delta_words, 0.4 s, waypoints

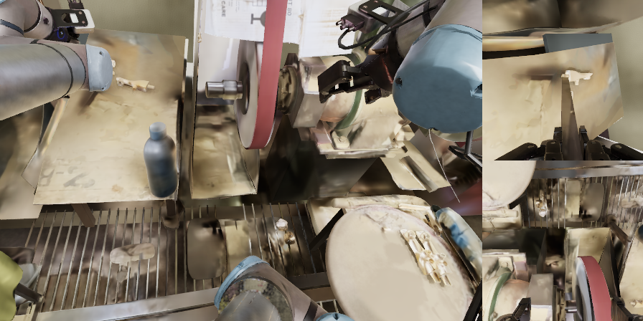R 235 298 411, -7 88 47, -99 -1 -14, 88. L -357 460 673, 5 77 64, 10 -64 76, 21. Camera 722, 12 77 62, 99 -15 0

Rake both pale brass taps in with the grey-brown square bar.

L left 17 down 28 near 71 tipaway 4 cw 24 tipleft 22 close 21
